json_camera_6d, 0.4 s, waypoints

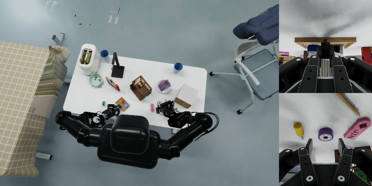R 181 100 1423, -20 -29 94, -93 34 -9, 54. L -171 114 1443, 60 -38 71, -69 -69 20, 16. Camera 1444, -1 -28 -96
{"right": {"position": [0.181, 0.100, 1.423], "rotation": [0.294, 0.894, 0.337, -0.935, 0.343, -0.092], "gripper": 0.054}, "left": {"position": [-0.171, 0.114, 1.443], "rotation": [-0.412, 0.608, 0.679, -0.690, -0.695, 0.204], "gripper": 0.016}}

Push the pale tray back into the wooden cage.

{"right": {"position": [0.181, 0.100, 1.423], "rotation": [0.295, 0.894, 0.337, -0.935, 0.343, -0.092], "gripper": 0.054}, "left": {"position": [-0.169, 0.115, 1.443], "rotation": [-0.409, 0.608, 0.680, -0.688, -0.695, 0.207], "gripper": 0.004}}
